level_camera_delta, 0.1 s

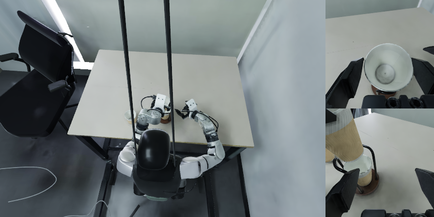R 123 882 536, -60 34 72, 77 1 64, 82. L 19 814 530, 27 43 86, 95 0 -30, 71. Camera 1029, 1 86 51, 100 -1 0

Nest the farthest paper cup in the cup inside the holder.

R523497503501492500501 L505496498500501500498
